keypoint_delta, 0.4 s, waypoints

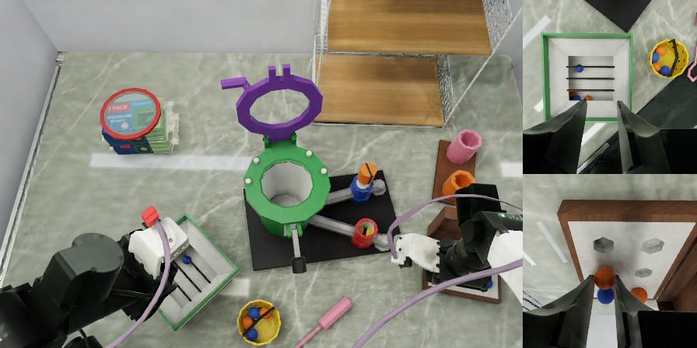R 355 834 177, 1 100 -1, 19 0 98, 21. L -167 665 146, 51 71 49, 70 0 -72, 31. Camera 869, -3 90 43, 100 3 0

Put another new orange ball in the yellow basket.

R498480496497499498496500489 L500500500497500503503500497
